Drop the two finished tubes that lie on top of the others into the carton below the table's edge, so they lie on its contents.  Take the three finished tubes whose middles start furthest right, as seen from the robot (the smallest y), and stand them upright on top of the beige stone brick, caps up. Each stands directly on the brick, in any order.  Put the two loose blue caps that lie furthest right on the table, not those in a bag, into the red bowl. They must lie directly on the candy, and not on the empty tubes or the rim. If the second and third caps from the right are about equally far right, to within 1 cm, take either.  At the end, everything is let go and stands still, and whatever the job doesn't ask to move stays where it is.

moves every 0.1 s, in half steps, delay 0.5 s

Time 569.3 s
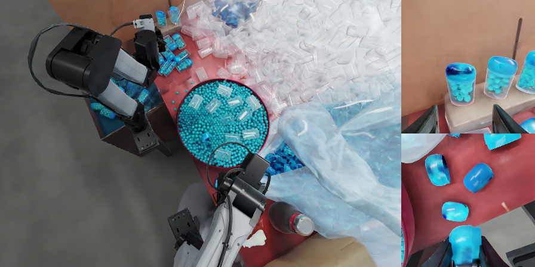C576 R520659247498600505498505400021 L450656390483523596599501517045

R448514644496524495500
R457538627493526492500
R465554612492526489500
R481562564492522489500
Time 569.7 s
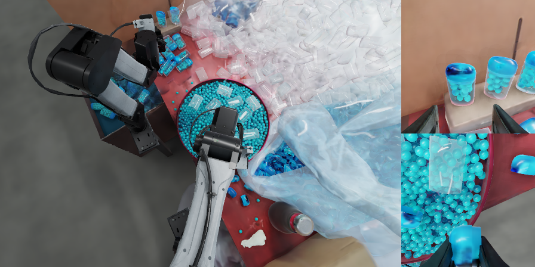C576 R507652270495600506497506400021 L450656390483523596599501517045

R492564529494516490500
R501550512496510494500
R499546502495506497500
R497540496493504496500
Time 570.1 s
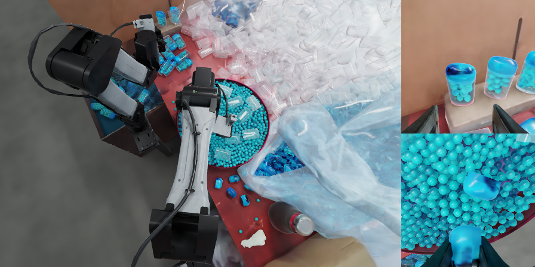C576 R498656293495600504489504401021 L450656390483523596599501517045

R497532496493504496500
R497524496493502496500
R497522496493502496500
R497522496493502496500
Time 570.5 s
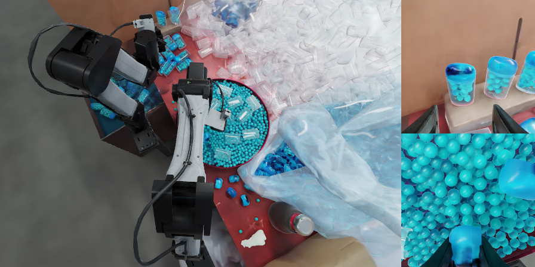C576 R496663299497600504482503402021 L450656390483523596599501517045

R497522496493502496500
R497518496495500497500
R498508499
R498506499
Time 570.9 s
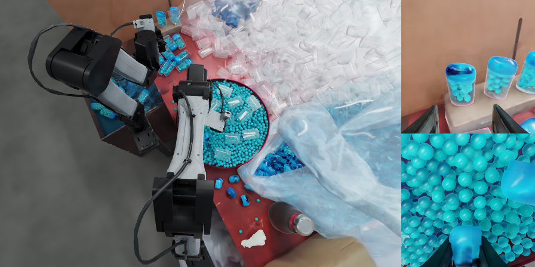C576 R496665299497600503481503402021 L450656390483523596599501517045

R498506499
R500504500
hold
hold
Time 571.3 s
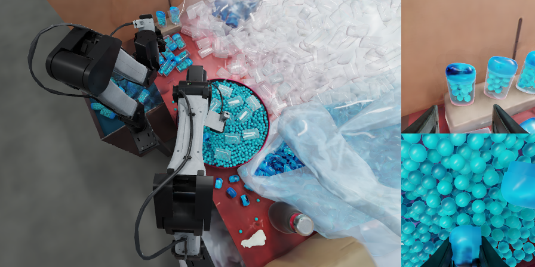C576 R496667299498600501480501402021 L450656390483523596599501517045

R500502500500500500516
R500500500500500500516
R500500500500500500510
hold
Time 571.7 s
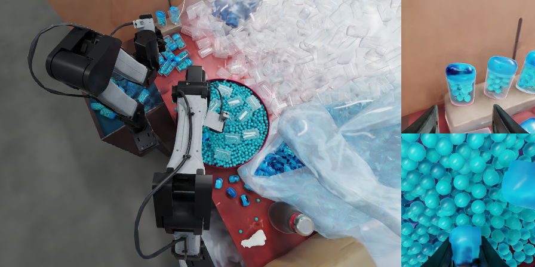C576 R496667299498600501481500402021 L450656390483523596599501517045

hold
hold
R500464509507500499500
R501434521512500499500
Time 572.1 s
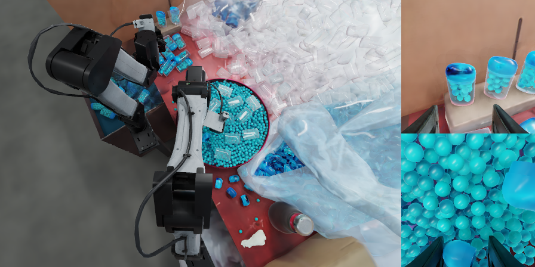C576 R496668299498600500481500402036 L450656390483523596599501517045

R500414522512500499500
R500406522513500500500
R501430507507500499500
R501450498503500499500
R500464500
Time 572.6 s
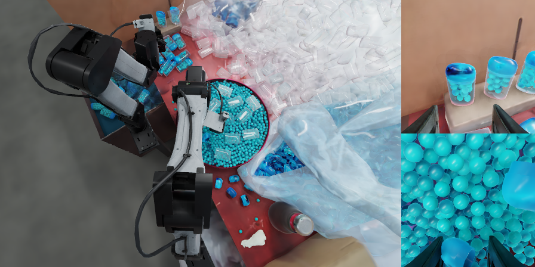C576 R496667298498600500481499402036 L450656390483523596599501517045

R501470507506500501500
R500474509507500499500
R499474511507500499500
R499474511507500499500
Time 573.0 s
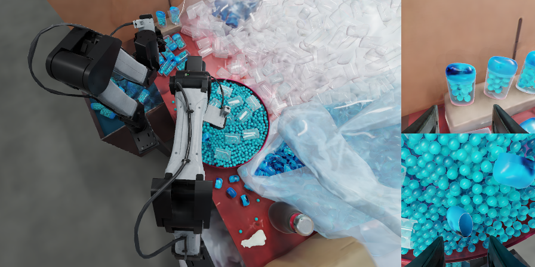C576 R496658299498600499481499402036 L450656390483523596599501517045

R499476511507500499500
R501482507
R501488503
R501490503
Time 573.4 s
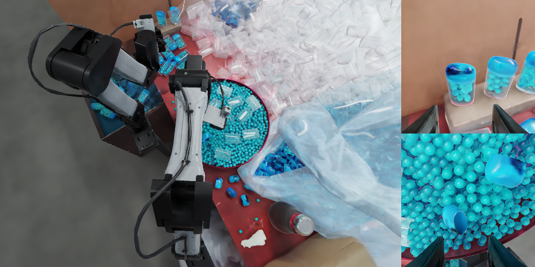C576 R496657298499600498481498402036 L450656390483523596599501517045

R500492500
R500492500
R500494500
R500494500
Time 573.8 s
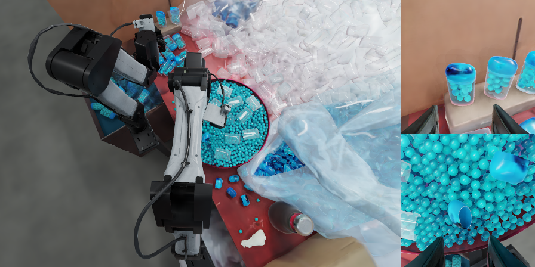C576 R496655299499600500481500402036 L450656390483523596599501517045

R500494500
R500494500
R500496500
R500496500
R500496500
R500496500
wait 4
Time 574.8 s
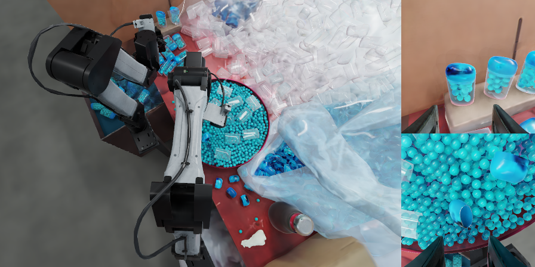C576 R496654299499600500481500402036 L450656390483523596599501517045

hold
hold
hold
hold
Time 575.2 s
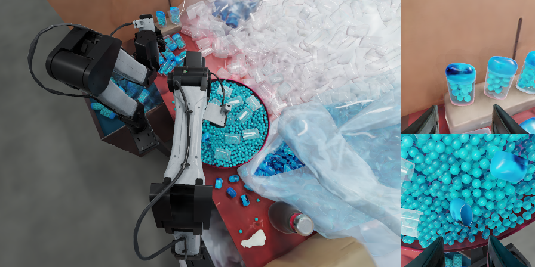C576 R496654299499600501481501402036 L450656390483523596599501517045

hold
hold
hold
hold
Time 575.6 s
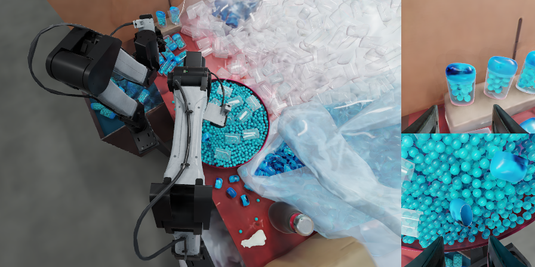C576 R496654299499600501481501402036 L450656390483523596599501517045

hold
hold
hold
hold
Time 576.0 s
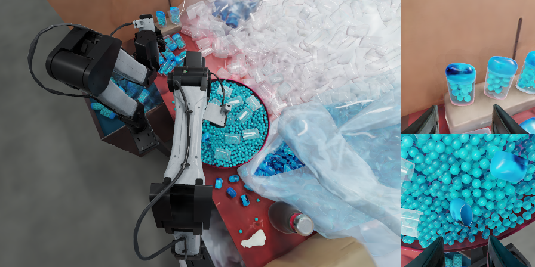C576 R496654299499600501481501402036 L450656390483523596599501517045

done
